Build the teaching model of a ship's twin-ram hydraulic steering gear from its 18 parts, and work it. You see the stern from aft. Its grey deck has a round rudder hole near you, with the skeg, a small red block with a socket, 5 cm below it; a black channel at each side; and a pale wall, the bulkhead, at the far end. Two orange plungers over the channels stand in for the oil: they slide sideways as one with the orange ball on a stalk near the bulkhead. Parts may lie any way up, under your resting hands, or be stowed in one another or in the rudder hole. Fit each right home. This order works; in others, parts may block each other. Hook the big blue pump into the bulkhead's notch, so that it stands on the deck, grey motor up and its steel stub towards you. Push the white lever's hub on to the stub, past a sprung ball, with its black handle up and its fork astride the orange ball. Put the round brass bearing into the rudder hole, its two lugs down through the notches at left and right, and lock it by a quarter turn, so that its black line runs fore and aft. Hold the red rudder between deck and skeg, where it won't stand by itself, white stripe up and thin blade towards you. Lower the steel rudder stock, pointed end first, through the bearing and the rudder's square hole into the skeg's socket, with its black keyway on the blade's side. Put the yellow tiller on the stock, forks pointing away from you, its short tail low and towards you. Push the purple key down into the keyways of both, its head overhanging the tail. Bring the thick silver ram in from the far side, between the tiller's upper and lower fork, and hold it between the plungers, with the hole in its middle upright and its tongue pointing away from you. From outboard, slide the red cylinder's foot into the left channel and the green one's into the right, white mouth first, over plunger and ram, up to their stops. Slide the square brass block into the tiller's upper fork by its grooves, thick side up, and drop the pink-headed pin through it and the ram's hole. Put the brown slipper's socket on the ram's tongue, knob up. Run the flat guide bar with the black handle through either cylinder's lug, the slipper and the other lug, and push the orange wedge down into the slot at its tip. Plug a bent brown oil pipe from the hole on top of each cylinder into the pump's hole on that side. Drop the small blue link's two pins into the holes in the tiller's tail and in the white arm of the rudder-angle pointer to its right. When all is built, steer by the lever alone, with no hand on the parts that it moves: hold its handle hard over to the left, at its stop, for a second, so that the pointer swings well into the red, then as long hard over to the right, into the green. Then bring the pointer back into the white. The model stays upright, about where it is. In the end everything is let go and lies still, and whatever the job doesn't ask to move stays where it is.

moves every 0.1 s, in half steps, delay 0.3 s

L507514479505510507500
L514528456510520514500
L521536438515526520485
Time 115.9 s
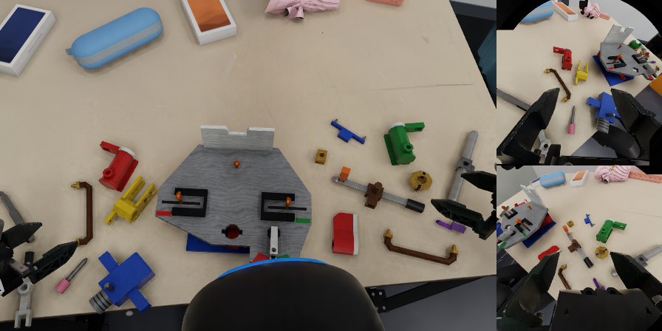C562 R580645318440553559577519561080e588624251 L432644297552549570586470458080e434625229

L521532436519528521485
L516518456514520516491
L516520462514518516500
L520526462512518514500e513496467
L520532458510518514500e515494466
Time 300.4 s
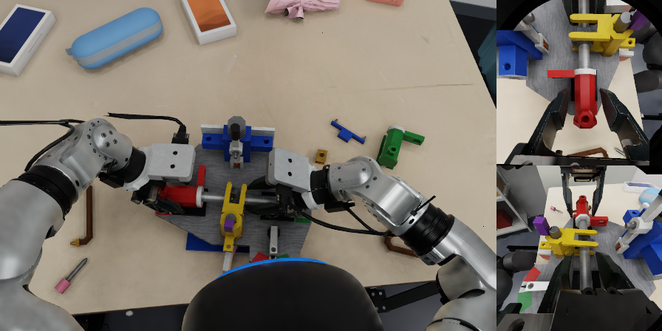C562 R502648314413549505505499600034e573626279 L477650315552585496494500400046e445593274

R563472523500514502500 L470462496513494510500
R547480523500514502500 L481480493509496509500
R548484531500520502500 L489492490512496514495
R555488540498524502500 L499496490516494516495
R566488548498528502500 L500494486520494517500
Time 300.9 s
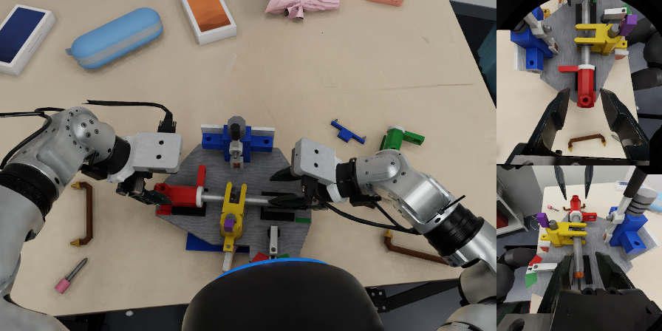C562 R512644317414551510511499599034e578622276 L473641315551586502495505400046e443589271

R570490550498530502500 L509502483520494517492
R571494551500532502500 L514504484524494518493
R566496546500530502500 L514504484522494517500
R568498546500532502500 L518510486523494520500
R574500547500536502500 L522514489527492520500
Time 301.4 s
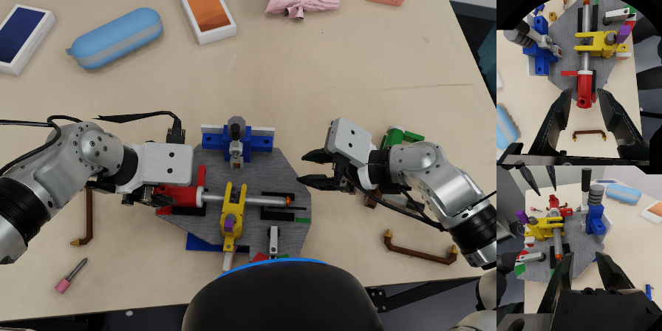C562 R524642325417550525528499596034e581619273 L477638313544588517496520402037e441583265

R565502540500532502500 L520514491524492518500e502500502
R567504540500532500508 L521518495526492518500e506504513
R571506541500536500508 L524520503532492519500
R562506533498530500505 L518518503526494516500
R564510531500532500505 L499512504515494510500
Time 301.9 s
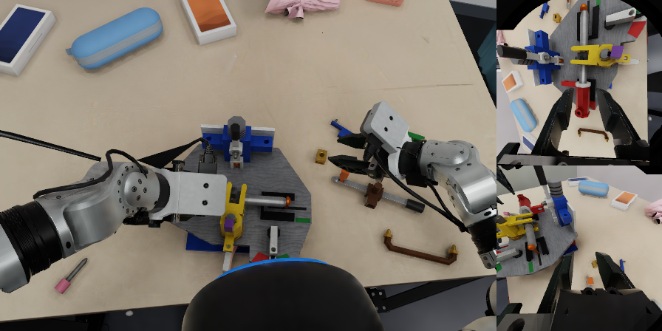C562 R538643335425549544551500586037e583619271 L484639310532587536496540408035e442580264

R572516537500538500500 L489506506505494505500
R557512528500530500500 L487504504
R557514526500532502500 L490506503
R563522525498536502500 L490506503
R571530528498544502500e495526491 L489504505
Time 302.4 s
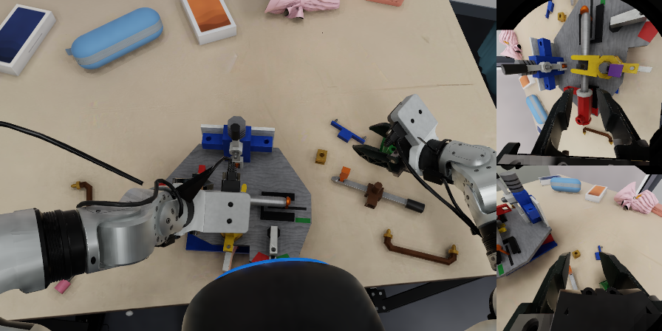C562 R550645341437550559568500573045e583619270 L488640310527584546494549413035e444581267

R569532526500546500500e493528493 L491502505
R568538522498546498500 L493502505
R566536518499546496500 L495502503
R543526510498532498500
R536526505498528498500
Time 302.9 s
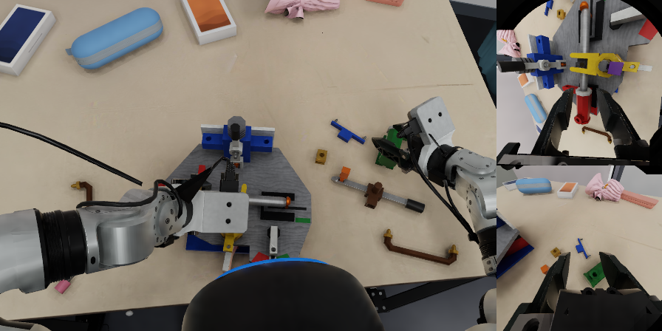C562 R563651347457549576587502548045e582624268 L487641310526585547495549413035e444581267

R530526502498526500500
R526530500498526500500
R520520499500518500500
R514516498500516498500
R510514499500514498500
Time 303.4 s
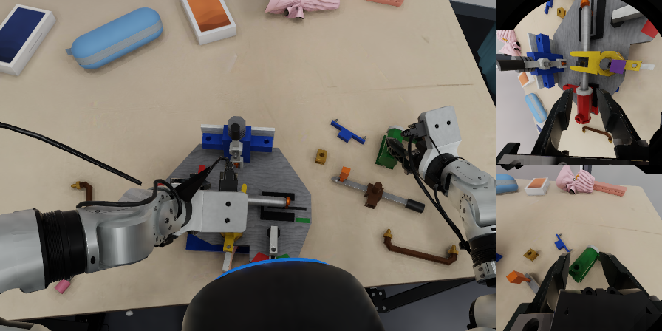C562 R570657349474550583596501529045e581627267 L486641311525585547495549413035e444581267

R508516499498514500500
R510516497498514500500
R511520495498514500500
R511524494496516497500
R509524491494510497500
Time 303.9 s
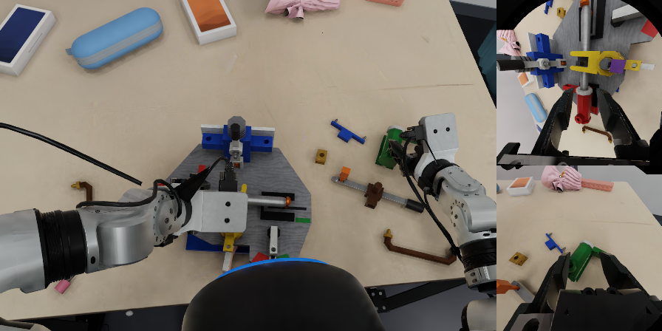C562 R572660350485549586599501517045e580630266 L486641311525585547495549413035e444581267

R508524489492506497500
R506524487492502497500
R506522487492502497500
R506522487492502497500
R506522487490500499500
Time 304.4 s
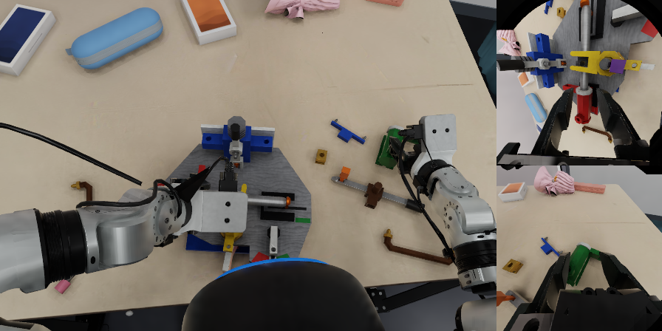C562 R573660351490547588599501511045e579632266 L486641311525585547495549413035e444581267

R506522489490500499500
R505520491492500499500
R503518490494500499500
R501516492494500499500
R501516492494500499500
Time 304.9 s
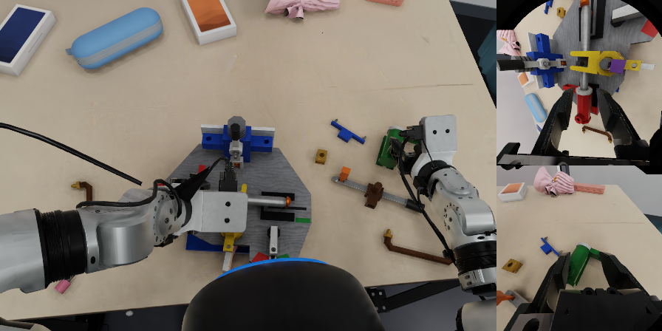C562 R573660350490547588599501511046e579632266 L486641311525585547495549413035e444581267

R503516492494500499500
R501516492494500499500
R501516492494500499500
R501516492494500499500
R501516492494500499500
R501516492494500499500
R501516492494500499500
R501516492494500499500
R498494498498500500500
R497472504502500500500
R494472499502512502500
R490472499504524503500
R480478495504534503500
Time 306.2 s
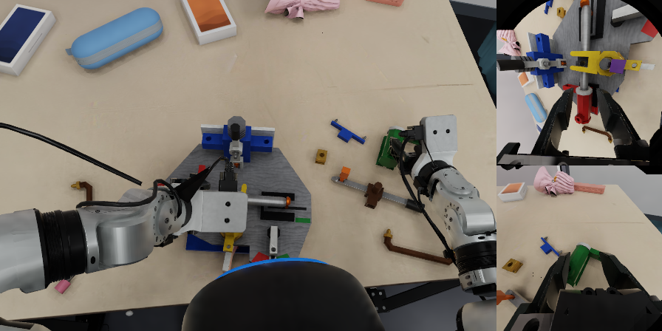C562 R574660350491548587599500511046e579632266 L486641311525585547495549413035e444581267

R477486493504536503500
R479492493504534503500
R484494498506530501500
R489486505508526501500
R491480509510516501500
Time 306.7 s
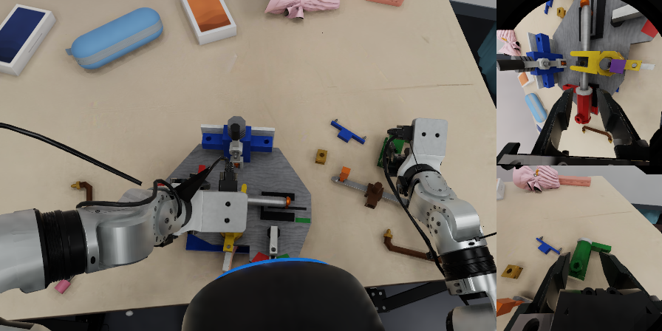C562 R571662346511553584599500487046e576636265 L486641311525585547495549413035e444581267

R490480513510516501500
R490482517510518501500
R487488518510520501500
R493488517510518499500
R494482515510510499500
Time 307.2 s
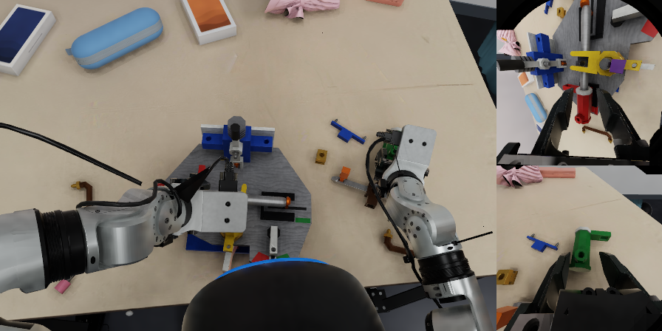C562 R569665345524555580596500471046e571640265 L486641311525585547495549413035e444581267

R496476516510504499500
R493472517510500499500
R491472517512500502500
R491474517512500502500
R492474515512498502500
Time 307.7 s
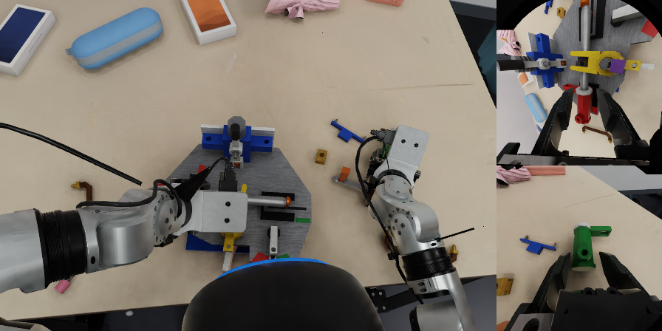C562 R570666345532555577593498463046e568642267 L486641311525585547495549413035e444581267

R492478513508498501500
R495486507
R497492506
hold
hold
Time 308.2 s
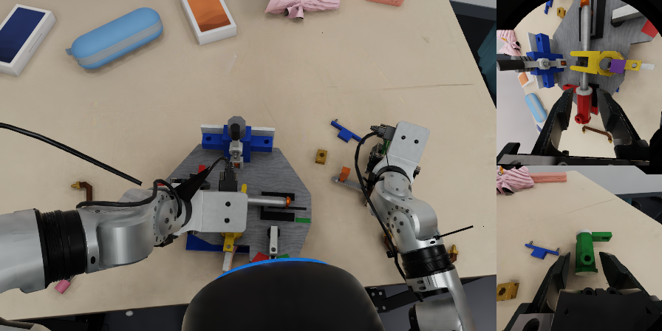C562 R569664347531552580593500463046e567641268 L486641311525585547495549413035e444581267

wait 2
R507506509502500500500 L503512507496502499500
R512510518 L506520513494502499500
R515514520 L508524517494502501500
R512510514 L506514513
R511512510 L505512511
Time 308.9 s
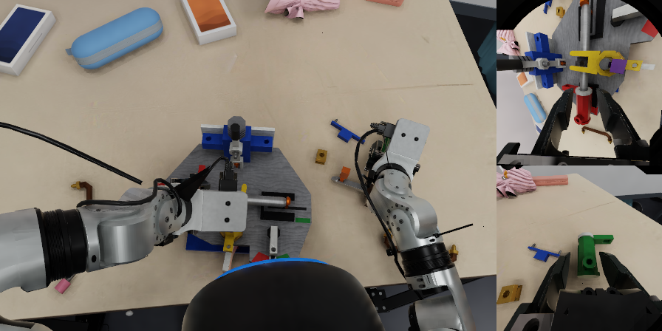C562 R569664348531551580593501464046e567641268 L487642311525585545495548412035e444582268

R508510511 L505512509
R508510511 L505512509
R506510511 L505510509
R506510511 L505512509
R504510513 L507512509
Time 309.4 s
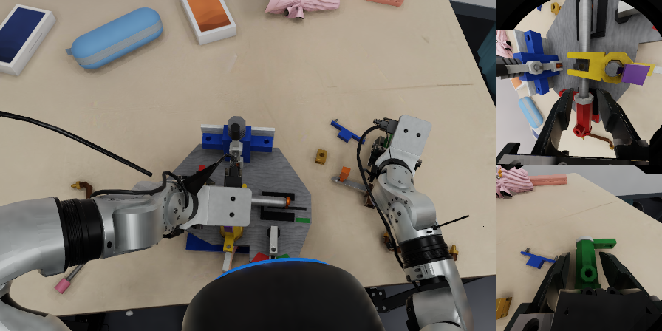C562 R571666351531551580593501463046e567640271 L488646313525587543494546411035e446584271

R503508508500500498460 L505508507500500498465
R499506504500500498460 L503502505500500498465
R498504502500500500468 L502498502500500498479
R498504500500500500473 L502498498500502500485
R498504500500500500473 L502498498500502500485
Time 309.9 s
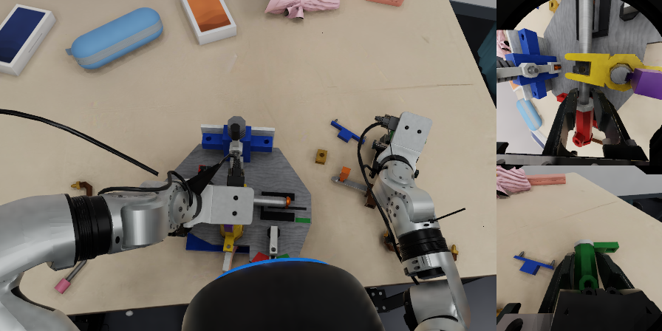C562 R572667354532550581593501463028e566639273 L488649315525587543495546411016e447585273

R498504500498500500473 L502500498500502500485
hold
R498504498
hold
hold
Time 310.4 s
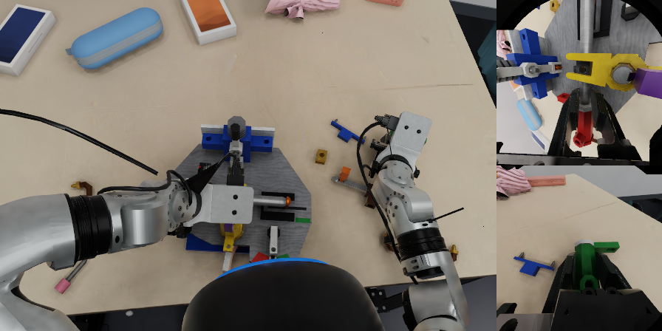C562 R572667354532550581593501463028e565639273 L488649315525587543495546411016e447585273

hold
R498480500 L502498500505500497490
R500458500 L500496500509498491490
R493448495502486500490 L500496502507498493490
R489440492508474501490
R478448485506462501490
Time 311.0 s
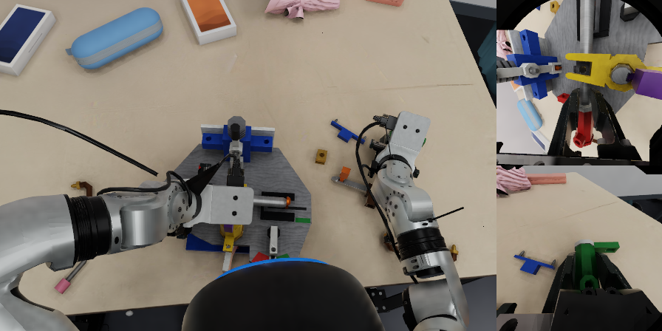C562 R572667353532551580593499464028e566639273 L488649315526586544495547412016e447585273

R471456480504458503490
R467456479504456503490
R465456477505456505490
R466458473505456505490
R466460471506456503490
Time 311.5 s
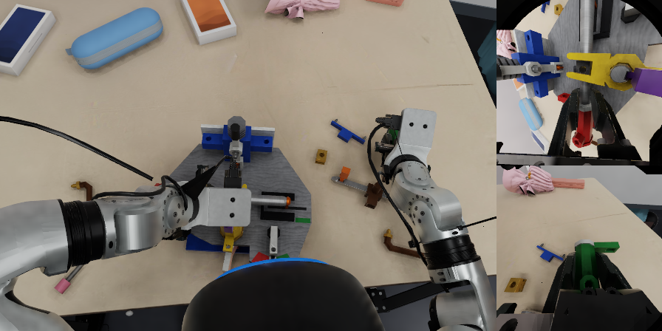C562 R568658350513552585599498486028e574636269 L488649315528584546497549413016e445586272

R464460471506456503490
R462460470506456503490
R462460468506458503490
R462460468506458503490
R462462468506458503490
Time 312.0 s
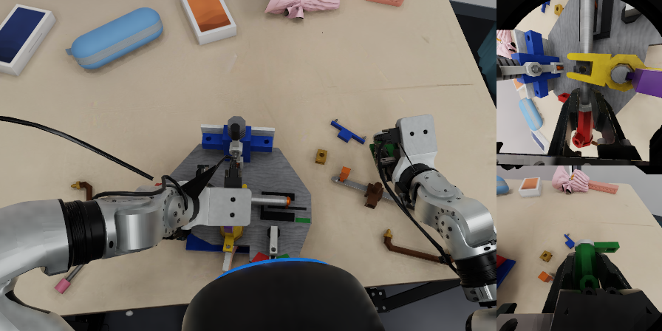C562 R559653341480552583597499524028e582629263 L488649315528584546497549413016e445586272

R462464468506458503490
R462468466508458503490
R462470466508456503490
R464472469508456501490
R464474469506456501490
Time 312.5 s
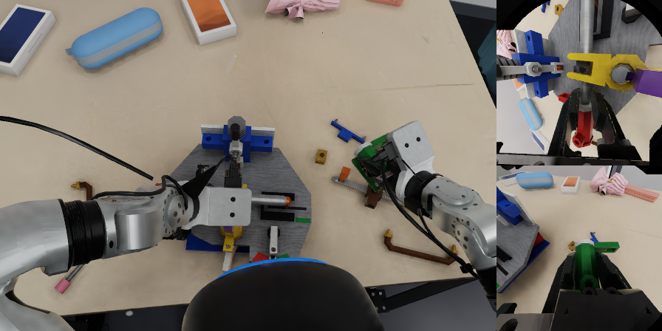C562 R550648333453553571584502554028e586624260 L488649315528584546497549413016e445586272

R463482464504458501490
R462484466504458501490
R464486469506456501490
R464488469506456501490
R468496471504458499490
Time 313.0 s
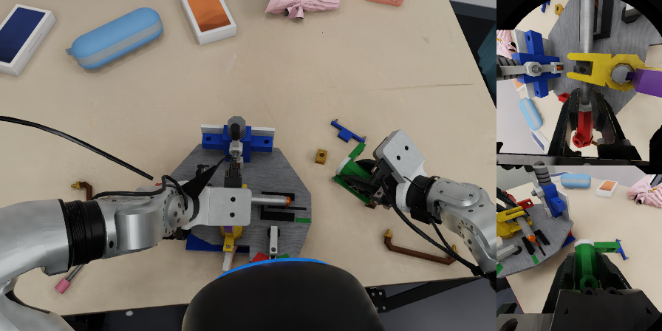C562 R541646324431551552561503579028e587620260 L488649315528584546497549413016e445586272

R469498473504458499490
R482498485504474501490
R486502486502476500490
R486500488504476501490
R483498490504476501490
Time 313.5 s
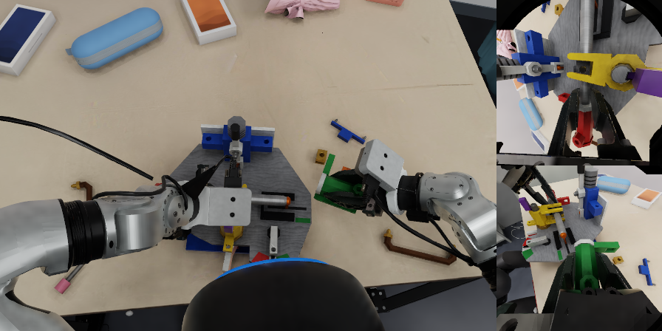C562 R532646317419551528533501594028e586620263 L488649315528584546497549413016e445586272

R493498495504484501490
R495498495502488500490
R494498497504486503490
R490498497504484503490
R492498497504484503490
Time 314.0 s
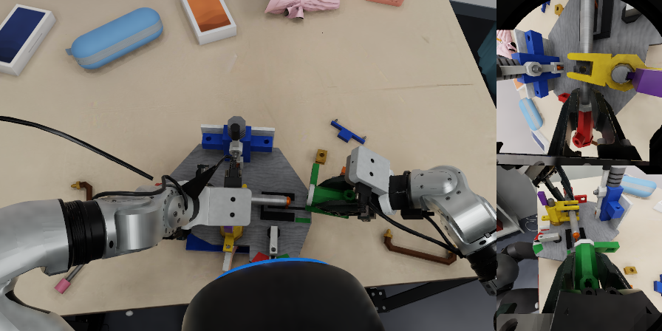C562 R529647314415551515518502598028e585622266 L488649315528584546497549413016e445586272

R492500497502484500490
R496498501504490501490
R501496504
R505494505
R503492507
